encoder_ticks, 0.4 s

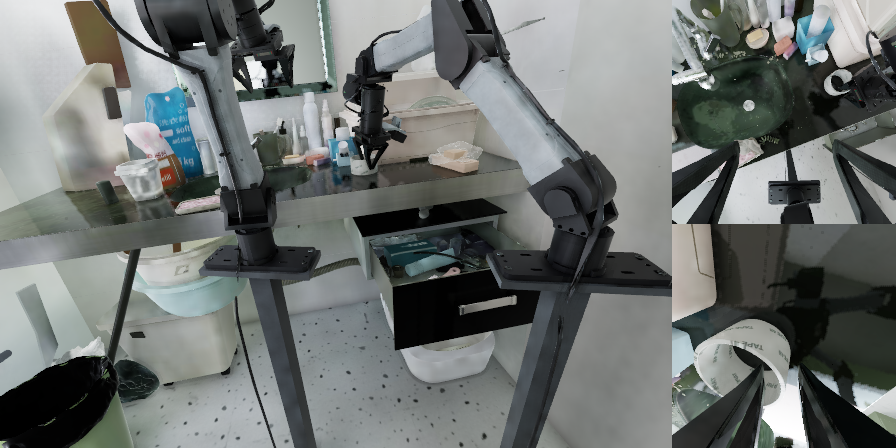R joints 41 136 126 -68 1 96, 388 83 348, 18 13 -98, -80 -56 -22, 35. L joints 12 77 98 -84 6 10, 275 289 566, 46 -1 -89, 0 -100 1, 98. Camera -412 -2 539, 88 22 -42, 20 -98 -10
2515,3590,3479,1275,2062,3138,35,2184,2928,3166,1088,2115,2166,98

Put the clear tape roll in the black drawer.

2514,3592,3469,1279,2064,3138,34,2184,2928,3166,1088,2115,2166,98
